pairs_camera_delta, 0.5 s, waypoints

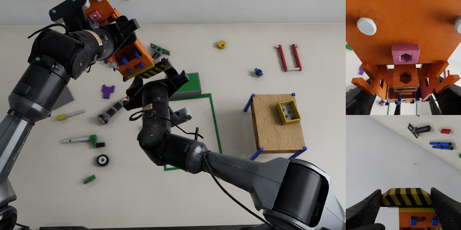R -46 -104 710, -8 -72 69, -87 39 31, 79. L -129 -168 641, 17 -35 92, 88 -37 -30, 80. Camera 850, 0 -41 -91

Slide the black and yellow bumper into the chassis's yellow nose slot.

R: position x=-7 y=+6 z=-4 rotation rx=-1.2 ry=-1.8 rz=-2.4 grip=-41 | L: position x=+0 y=+1 z=+0 rotation rx=-0.1 ry=-0.7 rz=+0.3 grip=-41
